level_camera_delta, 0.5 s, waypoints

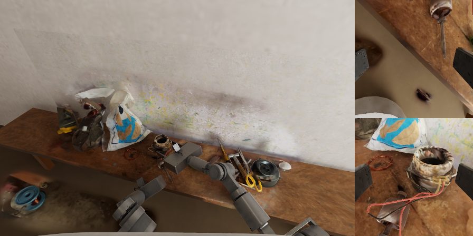R -53 690 560, -63 38 67, 73 2 68, 94. L -112 716 364, 8 80 59, 84 -38 40, 94. Base. Camera 809, 0 65 76, 100 0 0

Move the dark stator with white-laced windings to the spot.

R499500500500500500500 L500501501500501500500 B523491508
